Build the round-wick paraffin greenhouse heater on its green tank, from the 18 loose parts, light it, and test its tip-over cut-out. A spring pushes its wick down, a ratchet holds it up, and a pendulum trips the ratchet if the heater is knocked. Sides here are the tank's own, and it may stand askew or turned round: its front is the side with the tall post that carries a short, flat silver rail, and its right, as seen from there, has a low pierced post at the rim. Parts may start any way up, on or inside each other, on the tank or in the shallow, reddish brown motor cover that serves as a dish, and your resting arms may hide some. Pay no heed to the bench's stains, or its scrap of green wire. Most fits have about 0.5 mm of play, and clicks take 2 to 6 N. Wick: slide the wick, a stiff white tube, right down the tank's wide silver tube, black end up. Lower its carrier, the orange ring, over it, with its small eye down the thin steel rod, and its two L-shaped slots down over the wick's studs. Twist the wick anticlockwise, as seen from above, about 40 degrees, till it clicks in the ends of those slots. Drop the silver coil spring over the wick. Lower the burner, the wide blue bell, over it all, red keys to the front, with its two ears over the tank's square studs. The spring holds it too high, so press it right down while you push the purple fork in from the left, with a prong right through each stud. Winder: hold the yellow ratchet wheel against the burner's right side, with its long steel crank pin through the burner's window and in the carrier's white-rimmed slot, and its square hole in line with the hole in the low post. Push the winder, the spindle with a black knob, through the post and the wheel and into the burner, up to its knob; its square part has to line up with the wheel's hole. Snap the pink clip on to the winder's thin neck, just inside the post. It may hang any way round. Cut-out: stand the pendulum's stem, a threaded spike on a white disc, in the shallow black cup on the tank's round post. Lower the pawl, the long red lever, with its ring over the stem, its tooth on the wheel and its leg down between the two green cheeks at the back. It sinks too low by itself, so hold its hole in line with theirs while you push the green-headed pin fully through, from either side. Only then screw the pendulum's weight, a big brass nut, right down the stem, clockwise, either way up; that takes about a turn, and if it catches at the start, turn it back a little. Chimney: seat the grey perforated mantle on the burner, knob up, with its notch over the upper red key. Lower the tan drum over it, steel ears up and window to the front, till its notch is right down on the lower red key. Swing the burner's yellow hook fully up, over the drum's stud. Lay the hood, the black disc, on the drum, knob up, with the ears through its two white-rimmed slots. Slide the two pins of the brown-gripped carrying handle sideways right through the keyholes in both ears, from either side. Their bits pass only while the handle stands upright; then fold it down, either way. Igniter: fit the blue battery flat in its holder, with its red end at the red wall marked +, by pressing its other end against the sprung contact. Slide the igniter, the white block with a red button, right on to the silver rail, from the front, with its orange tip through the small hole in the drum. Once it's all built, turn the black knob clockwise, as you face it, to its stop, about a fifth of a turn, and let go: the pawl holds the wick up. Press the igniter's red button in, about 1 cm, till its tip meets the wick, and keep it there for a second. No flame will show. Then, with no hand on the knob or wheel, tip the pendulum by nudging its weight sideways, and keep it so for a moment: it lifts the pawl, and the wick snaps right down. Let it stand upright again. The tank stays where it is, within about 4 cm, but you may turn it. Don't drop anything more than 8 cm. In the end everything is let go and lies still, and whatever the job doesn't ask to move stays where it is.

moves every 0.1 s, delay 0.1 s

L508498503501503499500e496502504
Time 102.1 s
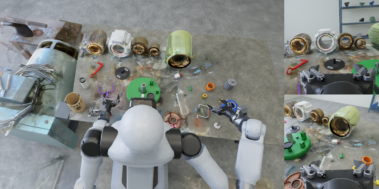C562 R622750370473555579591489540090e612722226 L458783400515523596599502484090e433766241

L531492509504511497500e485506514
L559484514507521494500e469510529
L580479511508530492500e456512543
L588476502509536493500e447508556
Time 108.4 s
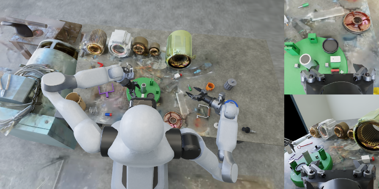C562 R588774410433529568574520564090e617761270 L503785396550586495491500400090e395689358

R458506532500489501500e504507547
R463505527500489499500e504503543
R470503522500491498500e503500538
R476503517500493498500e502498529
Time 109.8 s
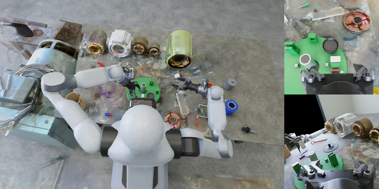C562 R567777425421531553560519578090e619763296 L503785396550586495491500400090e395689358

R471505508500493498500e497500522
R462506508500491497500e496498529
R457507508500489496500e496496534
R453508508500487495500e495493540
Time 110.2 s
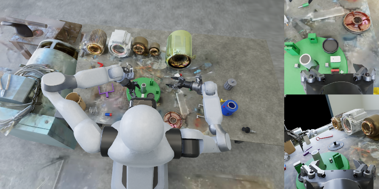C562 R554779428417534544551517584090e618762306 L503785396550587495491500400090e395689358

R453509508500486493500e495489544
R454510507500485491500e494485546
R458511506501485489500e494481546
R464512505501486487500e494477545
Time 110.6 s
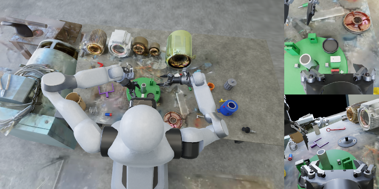C562 R532784432414546524532511594090e616755325 L503785396550587495491500400090e395689358

R473513505501486485500e494473544
R481513507502487483500e493469542
R491512509503489482500e494467538
R499511509503490483500e494466533
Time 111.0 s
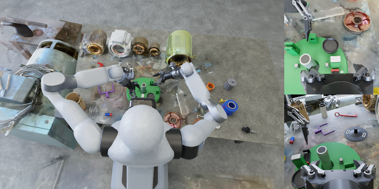C562 R524789434425565510516503599090e614744342 L503785396550587495491500400090e395689358

R507509511503492483500e494466529
R512507512503493484500e495468525
R514504512503495486500e495471520
R515503511502496488500e496476515
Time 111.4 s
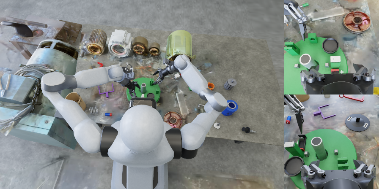C562 R527792438439579506506497600090e613732352 L503785396550587495491500400090e395689358

R513501508502497491500e496482511
R507500506501499495500e498489506
R502500502e499496503
hold
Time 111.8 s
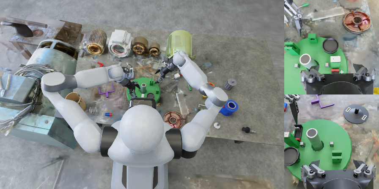C562 R531793441448585506503494600090e612726356 L503785396550587495491500400090e395689358

hold
hold
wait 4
R497504501500500500460 L503504500500500500460
R495507502500500500460 L506508500500500500460
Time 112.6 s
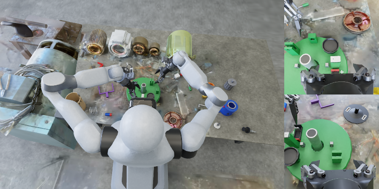C562 R531793441448585506503495600085e611726356 L503785396550587495491500400084e395690359

R495509502500500500469 L506509498500500500470
R497509502500500499488e499494504 L505507498500500499489
R498508501e500491504 L505507498e507493505
R499506501 L505507498e509490506
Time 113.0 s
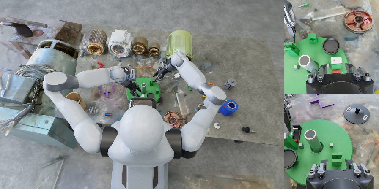C562 R528796441448585506502495600048e610725357 L506789396551586495491500400048e397690360

R498507501 L502506500
R497506501 L502505500
R498507500 L503504499
R499506501e500495502 L503505498
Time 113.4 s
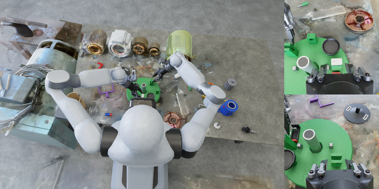C562 R527797442448585506502494600048e609725358 L507791396550586496491501400048e400688362

R499506500e501493502 L503504499e507493504
R500504501 L503504499e508491505
R499504501 L501503500
R498504501 L502504500
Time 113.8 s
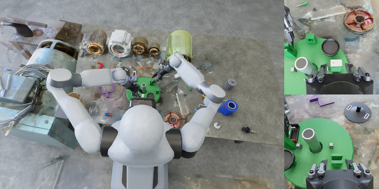C562 R527799442448585506502495600048e609723359 L508792396550586496491500400048e402687363

R498505501 L503504499
R499506500 L503504498
R499506500e500496502 L503504498
R499506501e499495502 L503504499e507496504
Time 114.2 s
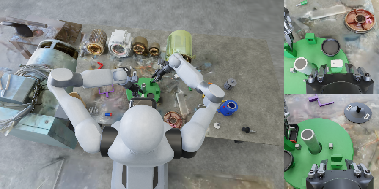C562 R525801442448585506502495600048e608724359 L508794396550586496491501400048e403687364

R500505502 L503505499e507495504
R499503501 L501503500
R499502501500500500460 L500501500500500500460
R500502500500500501460 L501500500500500500460
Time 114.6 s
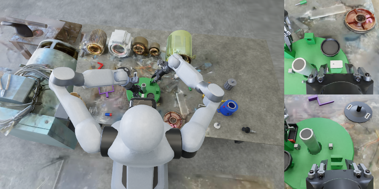C562 R525802442448585506502494600036e608723360 L509795396550586496491500400036e404686365

R501501500500500500464 L501499500500500500464
R501501500500500500470 L501499500500500500471
R501501500500500500470 L501499500500500500471
R501501500500500500470 L501499500500500500471
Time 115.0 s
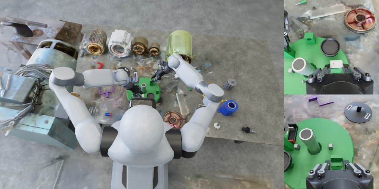C562 R525802442448585506502494600030e608723359 L509795396550587496491500400030e405686365

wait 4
R503501498500504500490 L497500500500504500490
R505501496500508500490 L494500500500508500490
R507501494500510500490 L492500501500510500490
R507501493500510500490 L492500501500510500490
R506501493500510500490 L492500501500509500490
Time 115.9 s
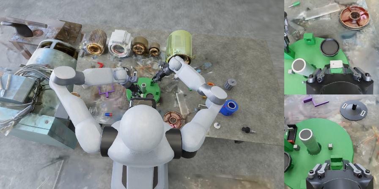C562 R527802441449585512513494599030e612724356 L507795396549586490479500402030e406685366

R505501494500509500490 L492500502500508500490
R503501496500505500490e508493495 L494500502500505500490
R504501496500505499490e508491497 L495500502500505500490
R505501495500506499490 L494500502500507500490
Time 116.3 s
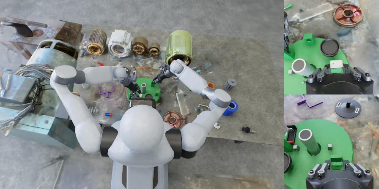C562 R529802439450585518525494597031e617725351 L504795396548586484468500405030e407685367

R505501495500506499490 L494500502500506501490
R504501495500506499490 L494500503500505501490
R504501495500506500490e507488497 L494500503500505500490
R504501495499505500490 L494500503500505500490
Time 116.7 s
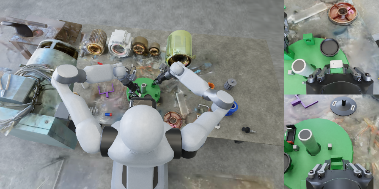C562 R530802437451584523534494594031e619723349 L502795397546586480460500408030e408684367

R504501495499504499490 L496500502500504500490
R504501495500504499490e505483500 L496500502500504500490
R504501495500505499490 L495500503500505500490
R504501494500505499490 L495500503500506500490
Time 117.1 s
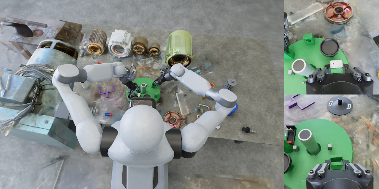C562 R531802436453584525539495592031e621717349 L501795398545586478455500411030e409684368

R503501495500504499490e503486500 L496500503500504500490
R503501495499504499490e503485501 L496500503500504500490
R504501494499505499490 L495500503500505500490
R504501494500505499490 L495500503500506500490
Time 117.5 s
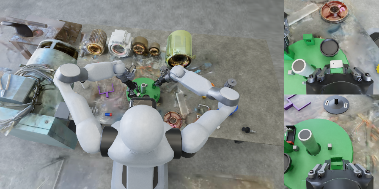C562 R532802435455585528545495589031e623713349 L499795398544586474449500414031e411684369

R503501495500504499490 L496501503500504500490
R502501497e500490502 L497501502
R502501498e499492502 L498501501
R502501498
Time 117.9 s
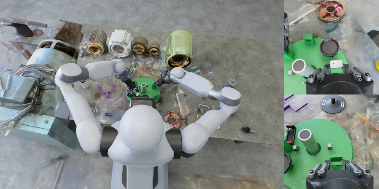C562 R533802434456585531549494587031e624711348 L498795399543586472445500416031e412685370

R501501498
R501501498
R502501498
R502501498
R501501498
R501501498499500499518 L499500501500500501518
R501501498499500499518 L499500501500500501518
R501501499500500500515 L499500501500500500515
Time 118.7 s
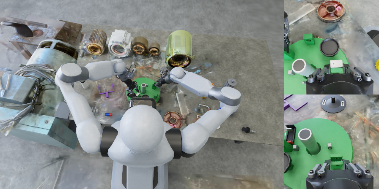C562 R533803433457585530549494587038e624710348 L498795400542586472445500417038e412685370

hold
L500500498
L500500498
L500500498
R510480493 L491481504
R520461487 L481461510
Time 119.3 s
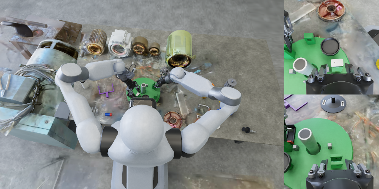C562 R534802432457585530549495587047e624709347 L497794400542586472445500417047e412684369

R513469494e510470490 L488470511
R502490498e501486500 L498490505
R499501498 L501501497
R499499501 L501501497
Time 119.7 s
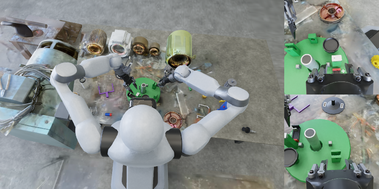C562 R538793430457585530550495587047e628701343 L493785403543586473445501416047e409680367

R499498501 L501501497
R499498501 L501501497
R499499501 L500501497
hold
hold
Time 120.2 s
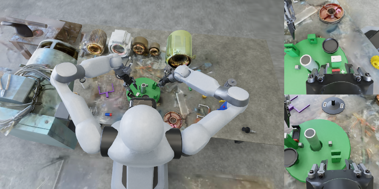C562 R538793430457585530549494587047e628701344 L493786403542586472445500417047e409680367

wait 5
L500480501500500500493
L500460501500500500493
L502468504502500500495
L501489502
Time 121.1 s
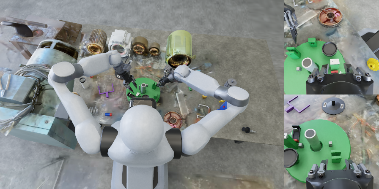C562 R538793430457585530549494587047e628701344 L493777402542586472445500417041e408677365

L500500499
hold
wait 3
L498503500500499501500e500498499
L492514495501495503500e499494497
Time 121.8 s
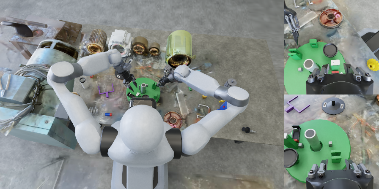C562 R538793430457585530549494587047e628701344 L493776402542586472445500416040e407675364

L482528487501491507500e497487493
L467539478501488511500e496483490
L454545472502486514500e494480487
L440547464503485516500e493478484
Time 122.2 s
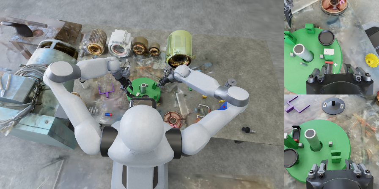C562 R538793430457585530549494587047e628701344 L481791397533593484462497408040e406669361

L431544457504485517500e494477483
L426536452504485517500e494477482
L428526451503487516500e494480483
L436517454502490514500e495484485
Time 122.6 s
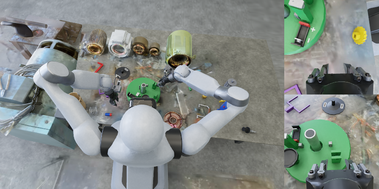C562 R538793430457585530549494587047e628701344 L456805383514599496482498402040e404661355

L452509462502493511500e496488488
L472504474501496507500e498493493
L491501488e499497497
L499500497
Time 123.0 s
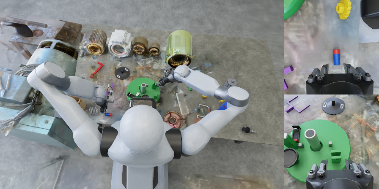C562 R538793430457585530549494587047e628701344 L439809370500600499491499400040e402657351

hold
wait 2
L502502500
L504505500
L504507499
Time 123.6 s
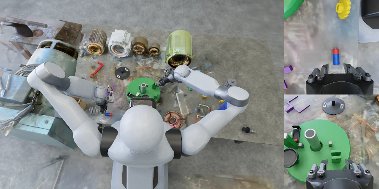C562 R538793430457585530549494587047e628701344 L440810370500600500491500400040e403657352

L504507499499499501500e514500512
L504506499e517499513
L503506500
L503507499
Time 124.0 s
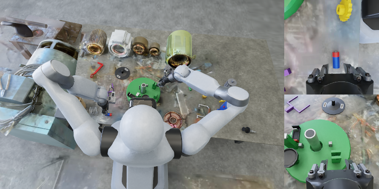C562 R538793430457585530549494587047e628701344 L442811370499600499492499400040e407658355

L504507499
L502505499e513500509
L501505500e514499510
L498507500
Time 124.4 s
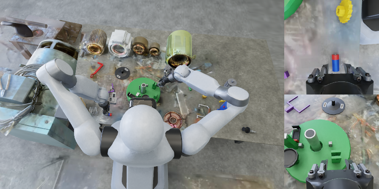C562 R538793430457585530549494587047e628701344 L443814370500600499492499400040e409659358

L499508499
L500508499
L500508500
L500508500e509504509
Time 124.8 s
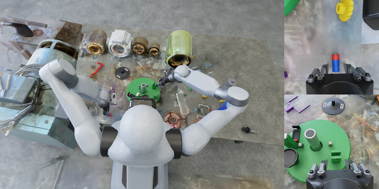C562 R538793430457585530549494587047e628701344 L443817370499600499492499400040e411661360

L500508500e510504509
L499508500
L499509499
L500507500
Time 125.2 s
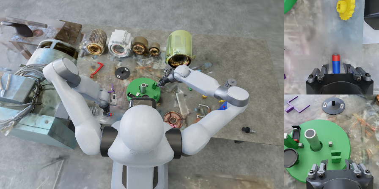C562 R538793430457585530549494587047e628701344 L442820370499600499492499400040e413662362

L501503500499500501460
L502501501500500501460
L501500500500500500473
L500501499499500500479
